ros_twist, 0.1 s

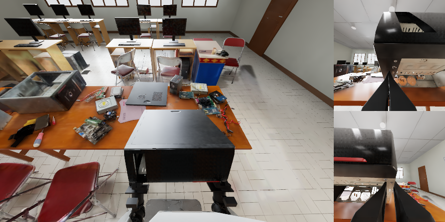R 287 -193 177, 77 1 63, 1 -100 1, 15. L 281 203 159, 81 1 58, 1 -100 0, 0. Base. Head 0 50. Camera 158 62 756, 65 0 -76, 1 -100 0

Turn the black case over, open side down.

right_twist: {linear: {x: 0.084, y: -0.004, z: -0.100}, angular: {x: -0.01, y: -0.08, z: 0.00}}
right_gripper: {position: 0.000}
left_twist: {linear: {x: 0.079, y: -0.008, z: -0.107}, angular: {x: -0.04, y: -0.06, z: -0.02}}
left_gripper: {position: 0.000}
cmd_vel: {linear: {x: 0.000, y: 0.000}, angular: {z: 0.00}}
head: {pan: 0.00, tilt: 0.00}
